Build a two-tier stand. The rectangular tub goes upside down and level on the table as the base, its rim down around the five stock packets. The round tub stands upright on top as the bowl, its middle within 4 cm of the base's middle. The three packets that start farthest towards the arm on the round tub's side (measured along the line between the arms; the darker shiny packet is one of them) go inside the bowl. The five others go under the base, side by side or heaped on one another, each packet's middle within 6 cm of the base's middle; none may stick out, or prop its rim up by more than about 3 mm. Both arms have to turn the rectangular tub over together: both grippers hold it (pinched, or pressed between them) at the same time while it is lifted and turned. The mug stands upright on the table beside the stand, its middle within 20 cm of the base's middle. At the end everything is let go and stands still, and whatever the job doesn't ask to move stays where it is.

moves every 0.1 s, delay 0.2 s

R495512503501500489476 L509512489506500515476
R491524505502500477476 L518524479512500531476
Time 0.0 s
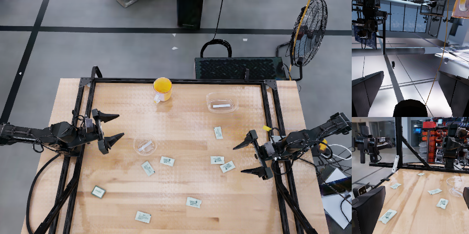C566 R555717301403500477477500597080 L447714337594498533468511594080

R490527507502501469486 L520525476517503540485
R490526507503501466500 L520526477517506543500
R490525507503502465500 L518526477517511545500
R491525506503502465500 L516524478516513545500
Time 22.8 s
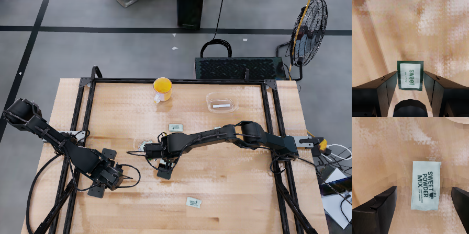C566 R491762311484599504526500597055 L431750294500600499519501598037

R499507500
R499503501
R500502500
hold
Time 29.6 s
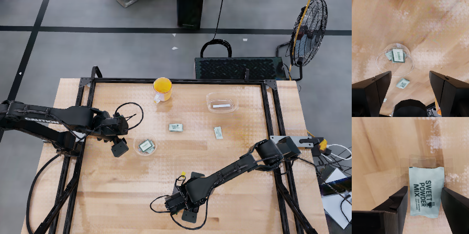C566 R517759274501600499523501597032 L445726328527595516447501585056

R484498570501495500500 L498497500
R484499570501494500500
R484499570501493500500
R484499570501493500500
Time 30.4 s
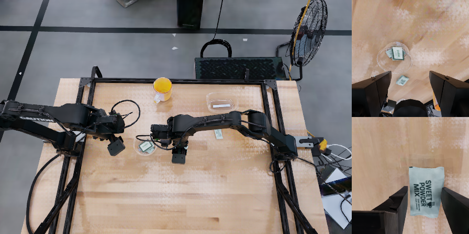C566 R505757328500600499508501600032 L444723328527595516447501585056

R491501544501498500500
R493505531
R495509521
R498507510
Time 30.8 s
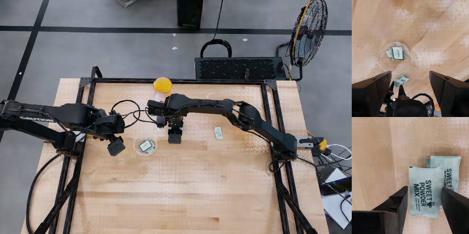C566 R500758348500600500504500600032 L444723328527595516447501585056

R499501504
hold
hold
hold
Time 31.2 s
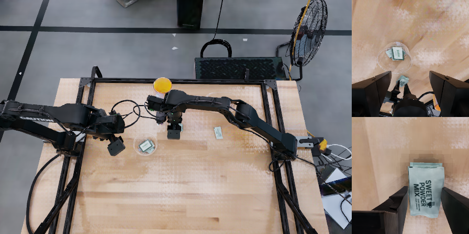C566 R500760352500600499504501600032 L444723328527595516447501585056

hold
R516494498500506500524
R532489496499513500524
R544492495499529501516
R549497495499543501500
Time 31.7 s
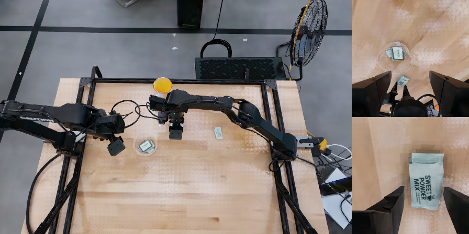C566 R504759351501600499508501600047 L444723328527595516447501585056

R549501494499549500500
R546501494499550500500
R546502494499549500500
R547502494499549501500
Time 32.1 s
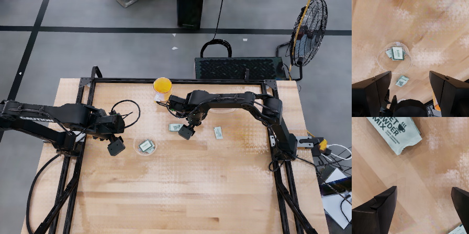C566 R522757348501600499561500579055 L444723328527595516447501585056

R546504494499543501500
R545506494499538501500
R533512496499523500500
R520517497500510500500
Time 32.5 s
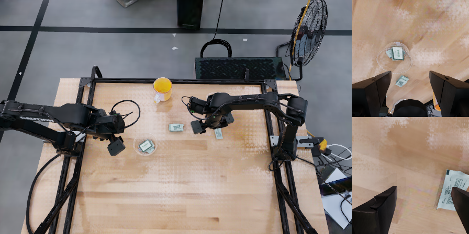C566 R543758346500600499598500521055 L444723328527595516447501585056

R508516499
R502513499
R499508500
R500506500
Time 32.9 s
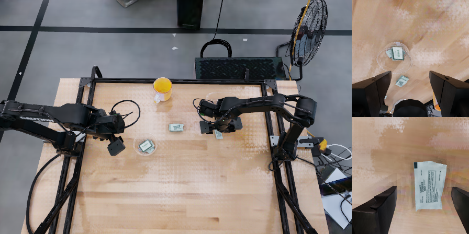C566 R547763345500600499599500512055 L444723328527595516447501585056

R501503500
hold
hold
hold
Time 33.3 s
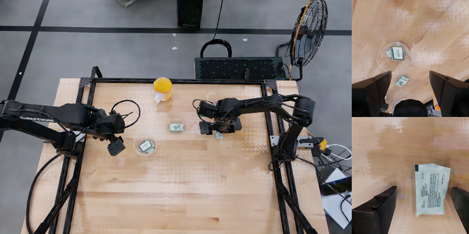C566 R547765345500600499599500512055 L444723328527595516447501585056

hold
R500500499
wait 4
R501500500500500500471
R500500500500500500471
R500500500500500500482
R500500500500500500495
R489486502500494500495
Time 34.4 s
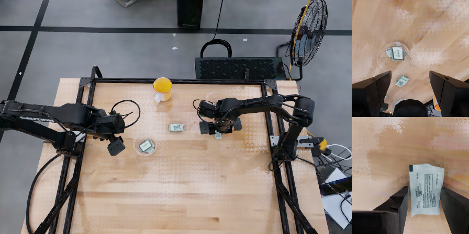C566 R548765345500600500599500512031 L444723328527595516447501585056

R479472502500487500495
R461471505501470501506
R450481506501456500500
R446489507501449500500
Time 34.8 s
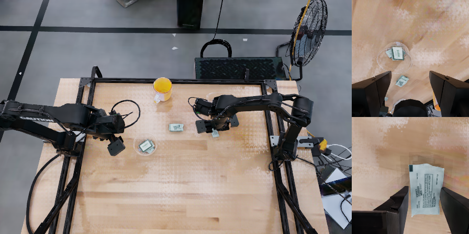C566 R541759346500600500597500525031 L444723328527595516447501585056

R450491506501449500500
R450493506502450500500
R448493506502449500500
R451496506501457500500
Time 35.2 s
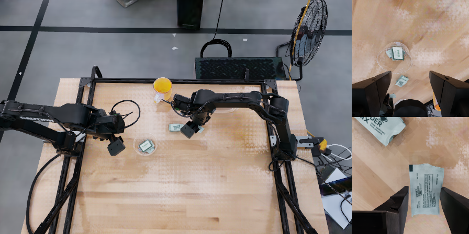C566 R521755349500600499559501580031 L444723328527595516447501585056

R455500507501464500500
R470508505501481500500
R483515503501493500500
R493511501
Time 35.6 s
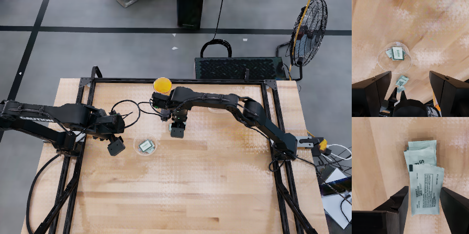C566 R503755351500600499508501600031 L444723328527595516447501585056

R497502501
hold
hold
hold
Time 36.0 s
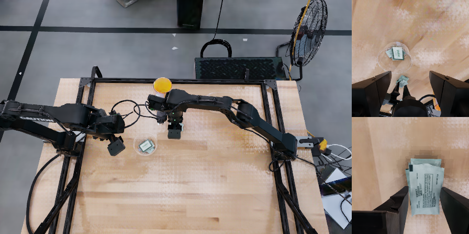C566 R500759351500600499505501600031 L444723328527595516447501585056

hold
R507484502500500500514
R514470504500500500513
R536474511502499500509
R555487518504498500500
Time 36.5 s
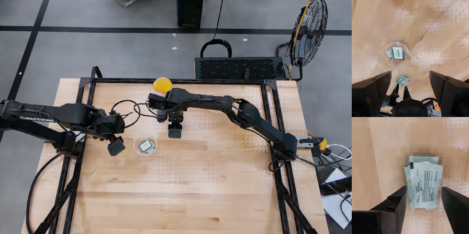C566 R501755352500600500505500600039 L444723328527595516447501585056

R565498522506497500500
R566500522506496500500
R563501519505496500500
R560502519505497500500
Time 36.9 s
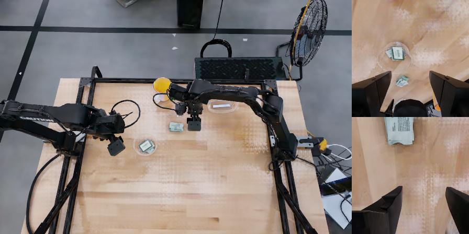C566 R523749359500600505502495600044 L444723328527595516447501585056

R552501516504498500500
R545500514503498500500
R534500510
R528500509
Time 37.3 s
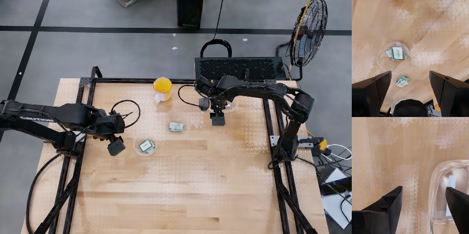C566 R546749366499599511498489599044 L444723328527595516447501585056

R514500505
R504500501
hold
hold
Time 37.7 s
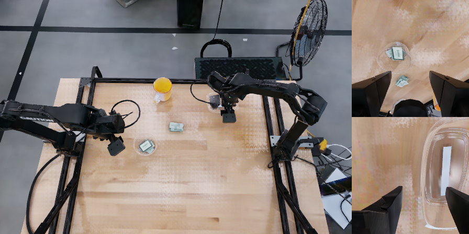C566 R555749369499599512497488599044 L444723328527595516447501585056

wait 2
R501509501
R500518502
R500519503
R499517502
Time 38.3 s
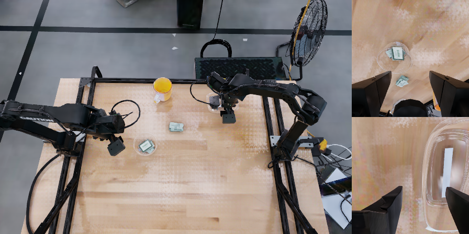C566 R555751369499599512497488599044 L444723328527595516447501585056

R500509501
R500503500
hold
hold
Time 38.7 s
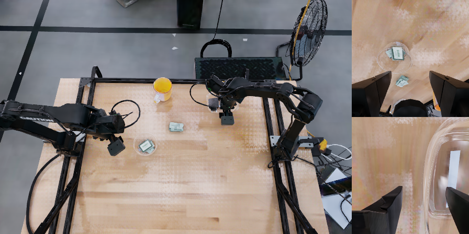C566 R555757370499599512497488599044 L444723328527595516447501585056

R500499500501500500460
R500499500501500500460
R500500500500500500469
R499500500500500500490
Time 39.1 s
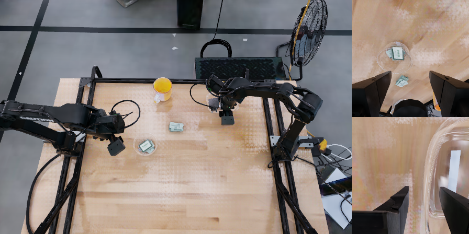C566 R555757370499599512497488599020 L444723328527595516447501585056

R493499489500500500493
R487499477500501500493
R481499464500501500493
R478499459500502500493
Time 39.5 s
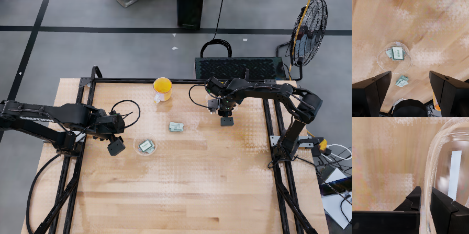C566 R553756367499599512496488599007 L444723328527595516447501585056

R476500455
R476500456499502500493
R477500456
R477499456499502500493
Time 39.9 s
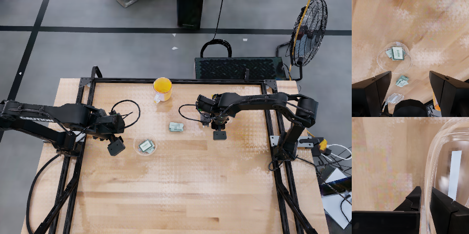C566 R543756348500599512498488599007 L444723328527595516447501585056

R476499456
R477500455500502500493
R478500459
R480499461500502500493
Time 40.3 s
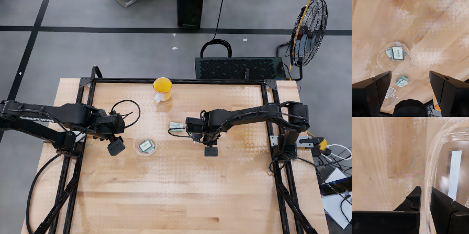C566 R534756331500599511500489599007 L444723328527595516447501585056

R484499470
R488500477
R493499488
R498500496
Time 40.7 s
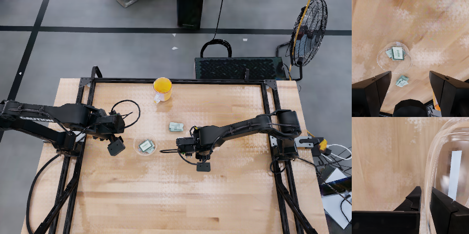C566 R528756319501599512502488599007 L444723328527595516447501585056

hold
hold
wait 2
R504489501499500505523 L516506501500502499474
R509478502498500510523 L533513502500504498474
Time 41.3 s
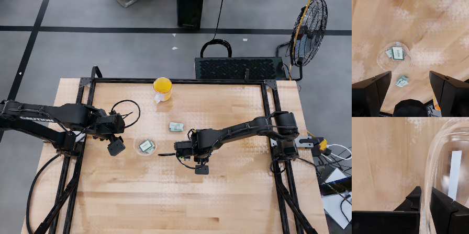C566 R527756317501599512502488599007 L444723328527595516447501585056

R519480508497499523518 L552519503500512491483
R527488513496498532500 L561522504501519486500
R531496515496497536500 L566524504504524482500
R530496514496497537500 L566524503506525480500
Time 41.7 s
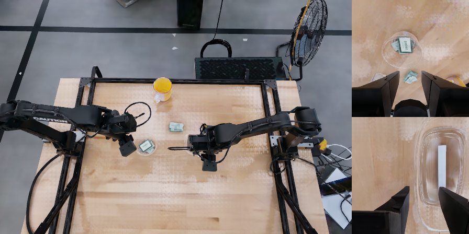C566 R534750320473596508504493600029 L462730329539591511460506591031

R529499514497498532500 L563524503508523479500
R527500513497498527500 L561522503508521480500
R523500511498499517500 L553519503507516484500
R520501509500499509500 L545517503506512488500
